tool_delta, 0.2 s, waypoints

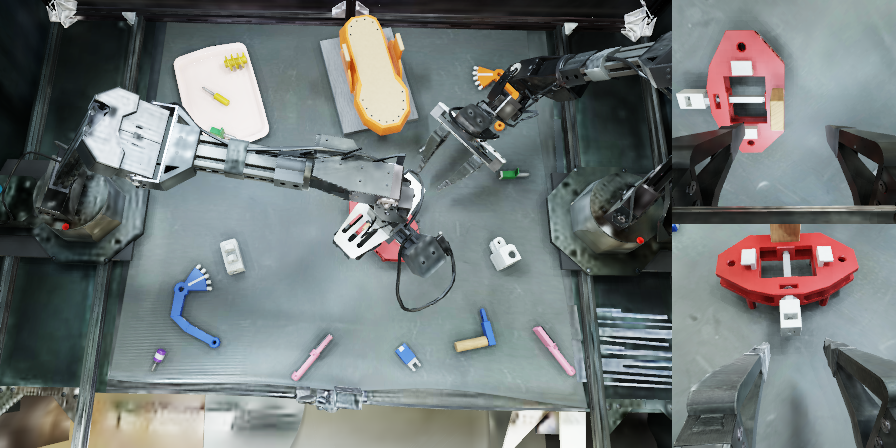R 178 879 343, -63 51 -59, -69 -1 73, 42. L 62 825 232, -2 100 0, -72 -2 -69, 69. Camera 937, 1 96 28, 100 -1 0

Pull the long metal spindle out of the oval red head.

R501497511502501501501 L501501494501501500500
